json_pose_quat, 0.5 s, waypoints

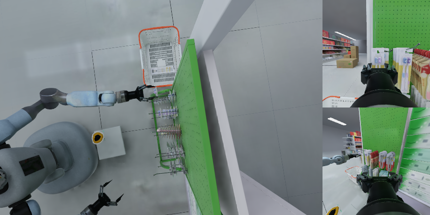R 418 -320 751, 92 27 -28, 28 -96 1, 103. L 856 104 714, 96 -28 -1, -28 -96 0, 62. Camera 818 -62 2104, 2 4 -100, 91 -42 0
{"right": {"position": [0.418, -0.320, 0.751], "rotation": [0.082, -0.791, -0.119, -0.595], "gripper": 0.103}, "left": {"position": [0.856, 0.104, 0.714], "rotation": [0.098, 0.702, -0.099, 0.698], "gripper": 0.062}}

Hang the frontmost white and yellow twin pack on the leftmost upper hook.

{"left": {"position": [0.849, 0.077, 0.720], "rotation": [0.099, 0.700, -0.101, 0.700], "gripper": 0.055}}
